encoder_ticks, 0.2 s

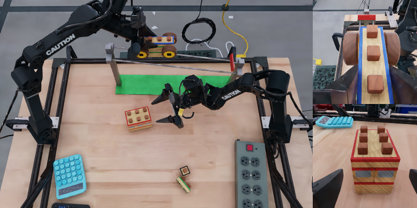R joints -22 116 46 46 -33 -12, 87 15 76, -22 92 -32, 97 23 -1, 76. L joints 41 107 110 -45 34 27, 248 20 313, -2 -84 -55, -100 3 0, 31. Camera -304 2 1023, 41 1 -91, 0 -100 -1
1796,3364,2577,2576,1671,1909,76,2509,3262,3298,1541,2432,2351,31

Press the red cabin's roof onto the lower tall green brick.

1796,3364,2577,2576,1671,1909,77,2510,3266,3303,1539,2433,2346,0
